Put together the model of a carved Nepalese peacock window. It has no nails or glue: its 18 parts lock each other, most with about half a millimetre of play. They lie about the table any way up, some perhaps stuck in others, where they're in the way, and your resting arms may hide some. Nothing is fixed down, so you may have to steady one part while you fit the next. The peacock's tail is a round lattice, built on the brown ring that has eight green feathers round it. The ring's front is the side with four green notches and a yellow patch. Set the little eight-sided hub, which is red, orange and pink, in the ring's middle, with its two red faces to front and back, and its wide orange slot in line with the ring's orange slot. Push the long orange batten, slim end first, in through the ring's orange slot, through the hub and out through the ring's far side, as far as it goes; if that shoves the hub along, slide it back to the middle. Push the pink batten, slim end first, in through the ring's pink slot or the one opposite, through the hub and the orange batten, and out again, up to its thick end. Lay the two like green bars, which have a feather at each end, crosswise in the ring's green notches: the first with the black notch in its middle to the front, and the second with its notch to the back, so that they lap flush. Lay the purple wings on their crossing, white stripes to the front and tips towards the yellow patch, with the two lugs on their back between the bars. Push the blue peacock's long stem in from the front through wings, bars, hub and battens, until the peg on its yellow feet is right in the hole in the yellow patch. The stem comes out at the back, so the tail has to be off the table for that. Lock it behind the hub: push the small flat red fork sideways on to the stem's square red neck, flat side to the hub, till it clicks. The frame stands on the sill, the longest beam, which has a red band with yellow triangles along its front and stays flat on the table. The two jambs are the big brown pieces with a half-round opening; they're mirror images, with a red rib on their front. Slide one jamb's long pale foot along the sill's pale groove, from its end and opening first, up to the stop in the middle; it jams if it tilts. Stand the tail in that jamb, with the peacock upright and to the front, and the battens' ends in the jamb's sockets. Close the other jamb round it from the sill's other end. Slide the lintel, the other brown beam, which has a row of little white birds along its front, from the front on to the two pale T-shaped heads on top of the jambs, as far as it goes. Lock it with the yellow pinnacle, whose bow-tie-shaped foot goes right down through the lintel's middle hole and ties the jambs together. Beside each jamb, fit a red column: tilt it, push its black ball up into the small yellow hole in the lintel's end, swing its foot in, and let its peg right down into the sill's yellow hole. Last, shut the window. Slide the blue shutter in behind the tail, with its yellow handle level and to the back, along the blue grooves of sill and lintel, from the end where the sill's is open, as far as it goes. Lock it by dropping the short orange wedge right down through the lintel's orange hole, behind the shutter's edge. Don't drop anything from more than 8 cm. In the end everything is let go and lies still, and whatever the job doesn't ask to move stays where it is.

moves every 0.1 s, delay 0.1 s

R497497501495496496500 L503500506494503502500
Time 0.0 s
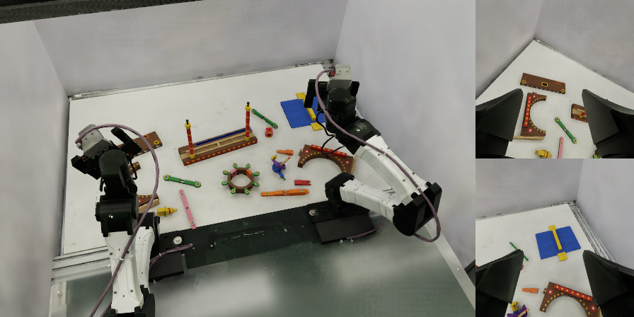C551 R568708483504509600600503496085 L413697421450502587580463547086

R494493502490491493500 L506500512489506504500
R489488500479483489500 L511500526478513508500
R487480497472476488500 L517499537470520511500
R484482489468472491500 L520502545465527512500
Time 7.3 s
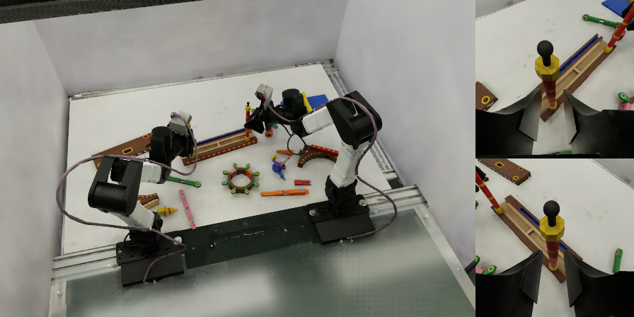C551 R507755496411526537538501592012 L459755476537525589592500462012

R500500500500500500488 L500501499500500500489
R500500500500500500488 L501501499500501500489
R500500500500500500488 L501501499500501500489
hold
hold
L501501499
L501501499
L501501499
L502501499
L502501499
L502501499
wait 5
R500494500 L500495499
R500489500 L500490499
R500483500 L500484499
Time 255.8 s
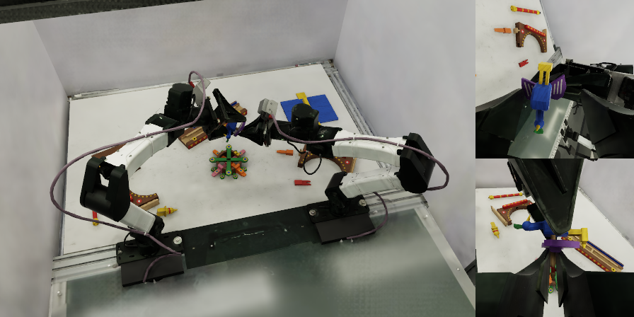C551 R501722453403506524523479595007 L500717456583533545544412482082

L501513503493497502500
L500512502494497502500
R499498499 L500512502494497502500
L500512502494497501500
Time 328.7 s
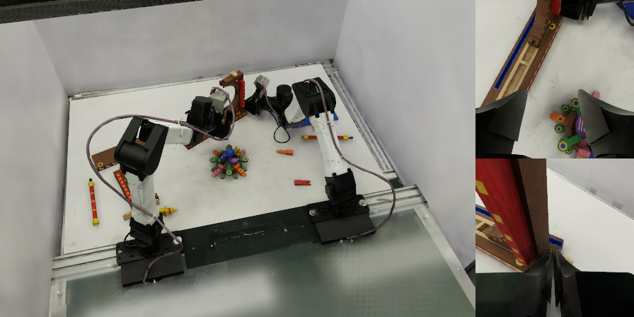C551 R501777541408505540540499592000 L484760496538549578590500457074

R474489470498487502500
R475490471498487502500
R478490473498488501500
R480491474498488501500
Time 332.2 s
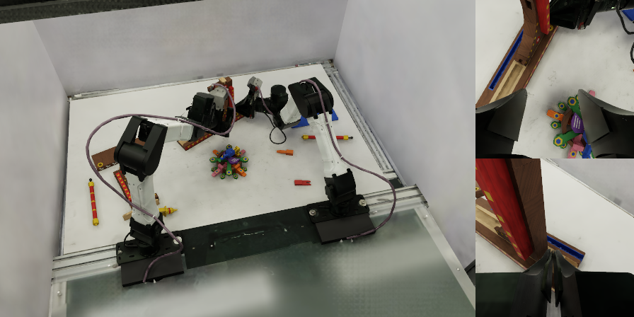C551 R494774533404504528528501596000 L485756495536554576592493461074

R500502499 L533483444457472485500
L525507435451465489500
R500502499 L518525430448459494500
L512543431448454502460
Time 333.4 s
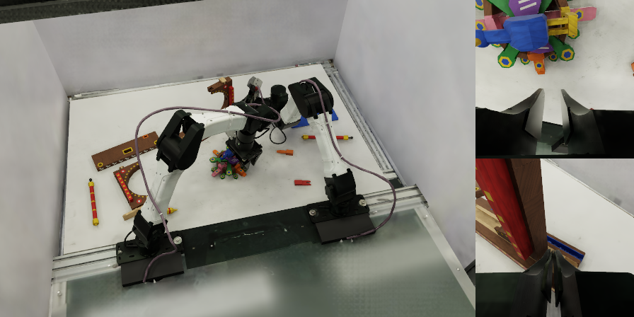C551 R494774533404504528528501596000 L508773459490597521574493567023

L485519492497495508500
L487515493497497507500
L487513493497498507500
L487513493497498508500
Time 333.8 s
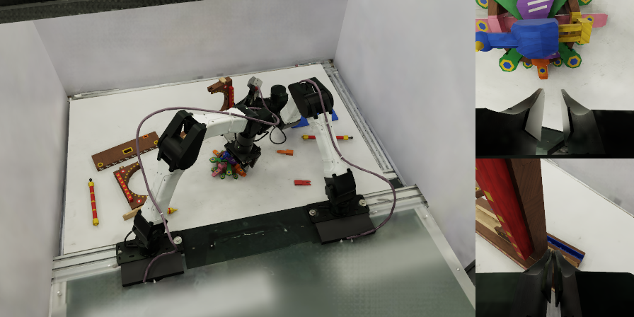C551 R494774533404504528528501596000 L507775459488597521571494570023

L486514492497498508500
L487513492497499507500
L490510492497500506500
L494504495498500504500
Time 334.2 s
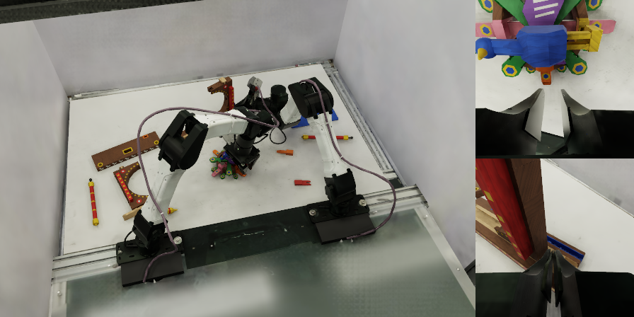C551 R494774533404504528528501596000 L505778459484597520571497571023

L497499497
L498498498
L500497500
L501497501
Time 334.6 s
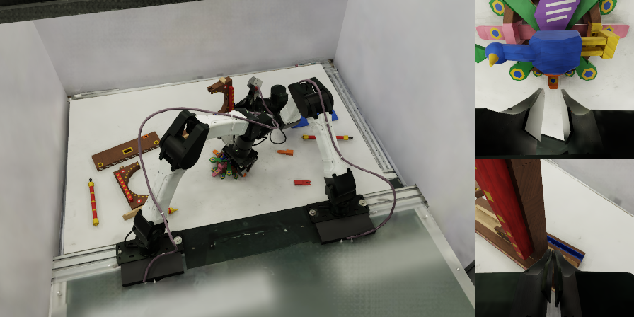C551 R494774532404504528528501596000 L503779458481596518570501571023

L502497501
L503497501
L503497502
L503497502
L503497502
L503497502
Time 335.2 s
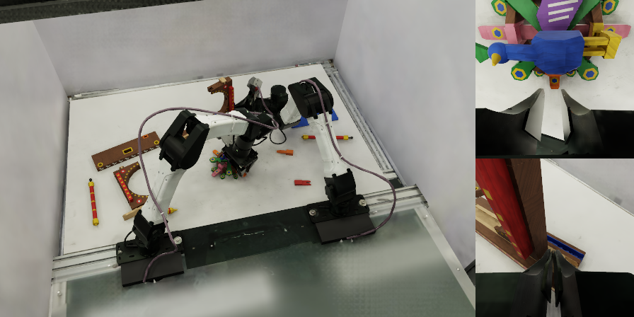C551 R494775532404504528528501596000 L503779457480596518570501571023

L501498501
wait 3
L500501500
L500502499
L500506500
L500509500
L499509500
L499512500
L498515500
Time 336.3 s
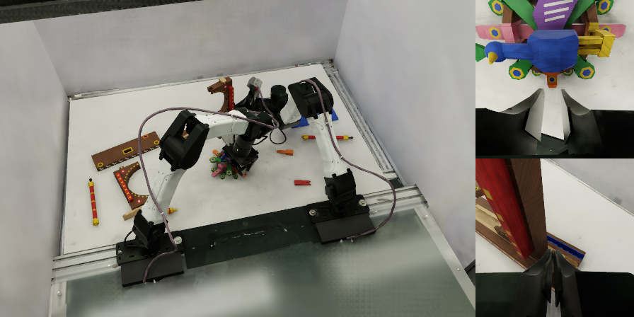C551 R494775532404504528528501596000 L504779458481596518570500571023

L498516499
L498518499
L498519499
L498519499
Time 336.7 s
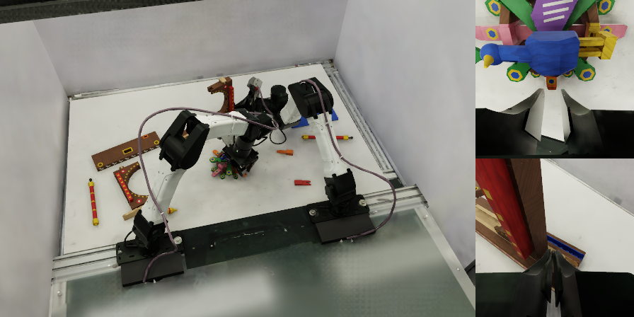C551 R494775532404504528528501596000 L504780458482596519570499571023

L497517499
L497514499
L497512498
L497512498
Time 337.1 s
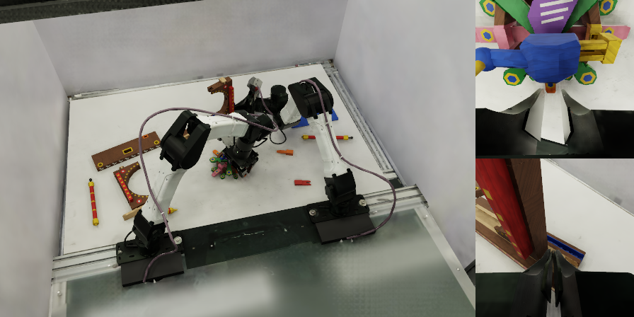C551 R494775532404504528528501596000 L504782458482596519570499571023

L497512498
L497511498
L498507499
L499502500
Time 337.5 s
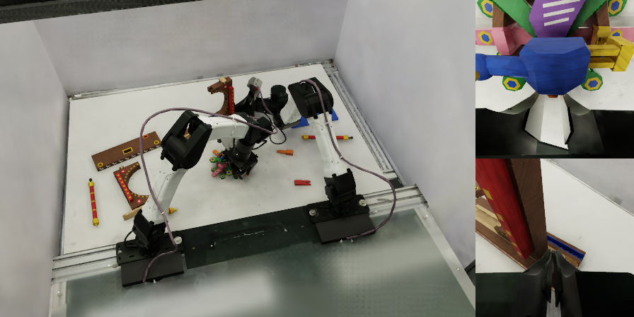C551 R494775532404504528528501596000 L503784458481596518570501571023

hold
hold
hold
hold
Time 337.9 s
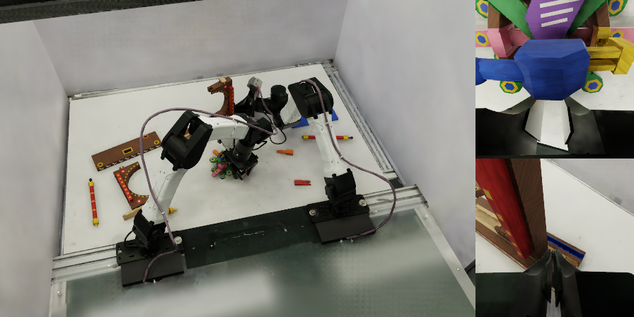C551 R494775532404504528528501596000 L503785458481596519571500571023

hold
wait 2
L500499500500500500478
L500499500500500500478
L500499500500500500486
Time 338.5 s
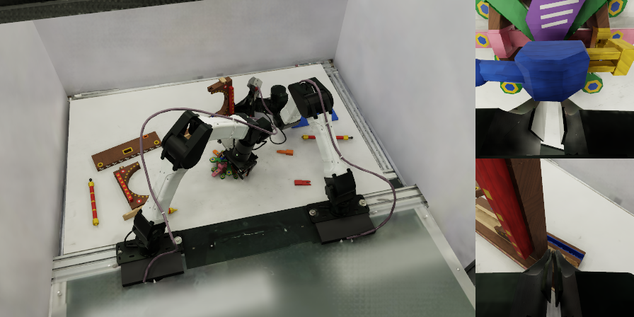C551 R494775532404504528528501596000 L503785458481596518571500571014

L500499500500500500488
L500499500500500500488
L500499500500500500488
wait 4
L500492500
L500485500
L500478500
L500471500
L502467502
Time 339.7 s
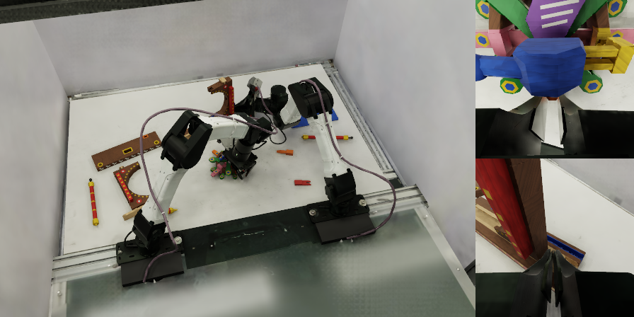C551 R494775532404504528528501596000 L503784457480596517571502571014

L503464503
L503468503503500497490
L503473503503500497490
L502477503503500497490
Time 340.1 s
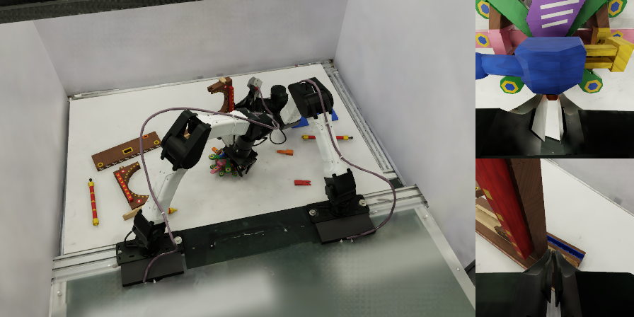C551 R494775532404504528528501596000 L502779457479596516571504571014

L503480504503500497490
L504481505503500497490
L504481505503500497490
L505482505503500497490
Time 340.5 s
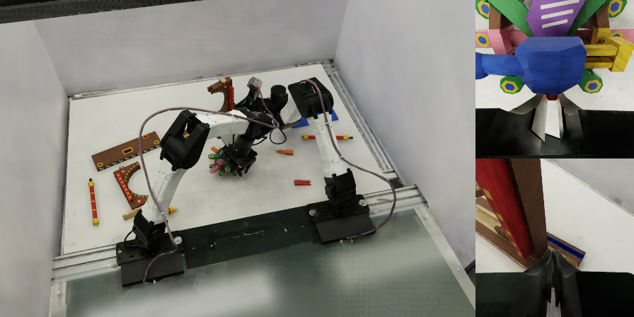C551 R494775532404504528528501596000 L502778457479596516571504571014

L503487503503500497490
L501494501
hold
L499505499
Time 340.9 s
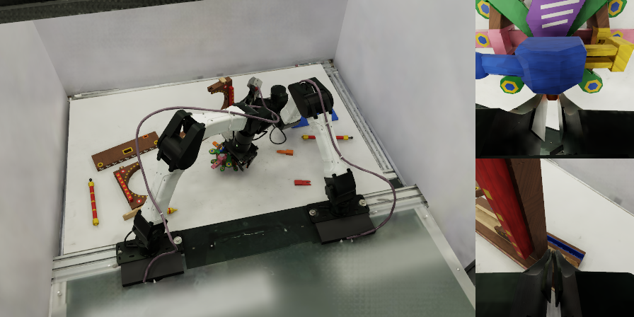C551 R494775532404504528528501596000 L503773458482597519571499571014

L499507499
L499507499
L499506499
L499506499
L499506499
L499506499
L500505500
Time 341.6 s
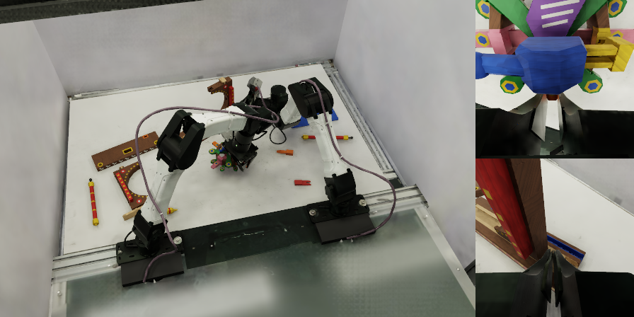C551 R494775532404504528528501596000 L503773458482597519571500571014

L500504501
L500503501
L500503500
L495501501499506501490
L491498501499513502490
L485495502499520502490
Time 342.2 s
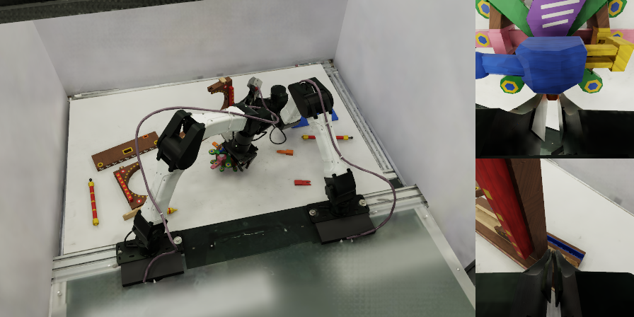C551 R494775532404504528528501596000 L503774458482597519572500569014

L482489503500525502490
L482482504501529501490
L484474505503531499490
L486470506504532497490
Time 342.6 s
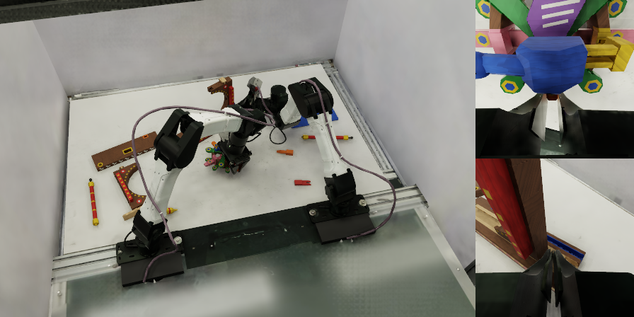C551 R494775532404504528528501596000 L496776457481597517585508553014

L486471507504533497490
L486473507503533498490
L486475507503533498490
L486477507503533499490
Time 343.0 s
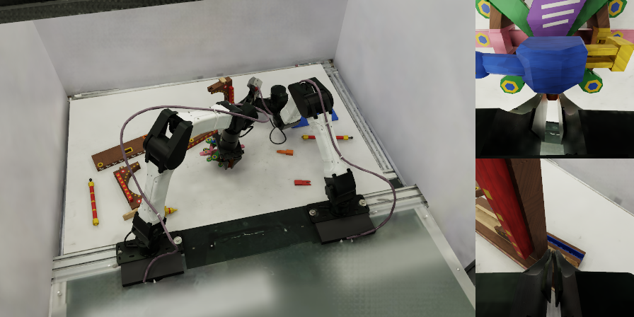C551 R494775532404504528528501596000 L489771458487597522597508523014

L486476507504533499490
L486476511506533502490
L485476514507532505490
L485477517509532507490
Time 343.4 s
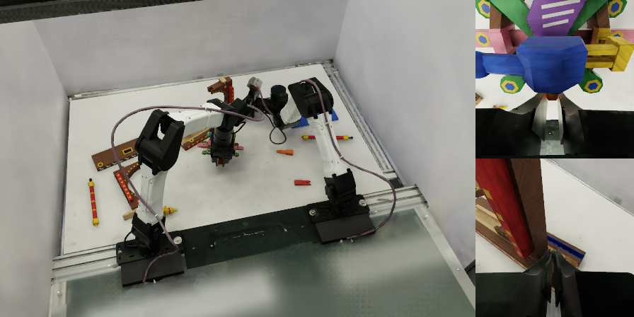C551 R494775532404504528528501596000 L483768459490597524599511497014

L482478519510531509490
L479477521512530510490
L478475523513530510490
L479474525514530510490
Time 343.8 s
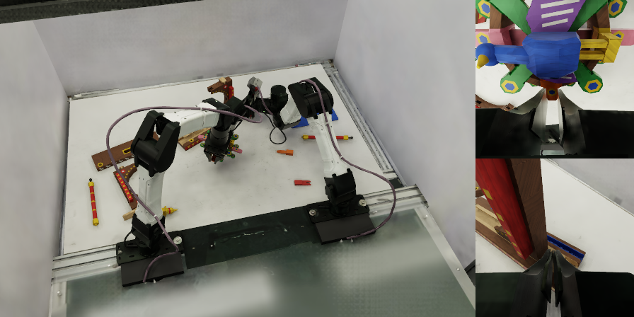C551 R494775532404504528528501596000 L477766461489595529593520469014

L480474526514530510490
L481474526514529510490
L482475526514529510490
L482474526514528509490
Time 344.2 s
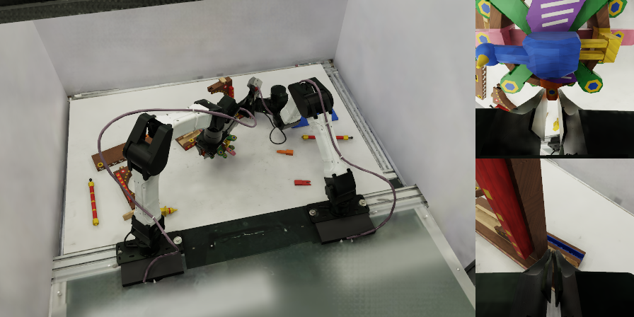C551 R494775532404504528528501596000 L470763465488592537578532446014

L483474527514528509490
L489475525519522511490
L496477522523516513490
L502479519528510515490
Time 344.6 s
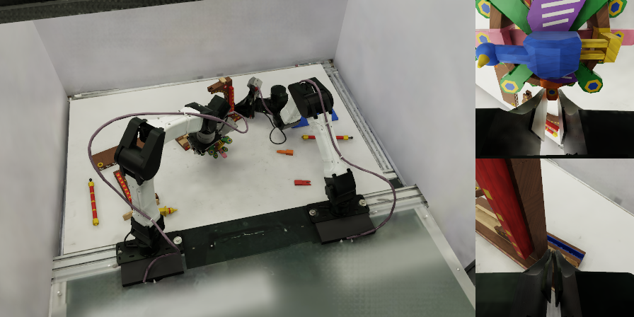C551 R494775532404504528528501596000 L463761468487588545559543432014

L507479518531506516490
L510477518533503515490
L508474519535501514490
L506472519533499510490
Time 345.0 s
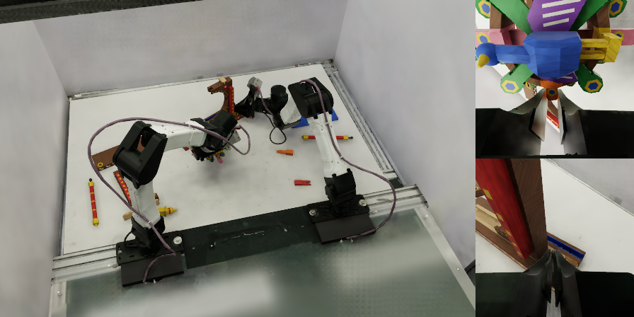C551 R494775532404504528528501596000 L462762469475574563539567437014

L506472518530498508490
L506472516524497503490
L507474514519497499490
L507478511515498497490
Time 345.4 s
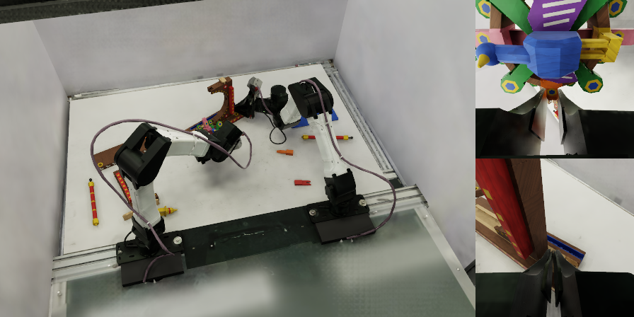C551 R494775532404504528528501596000 L462760471469560574531580449014

L507482509512498497490
L507484507510499497490
L507484507509499496490
L507486506508499496490
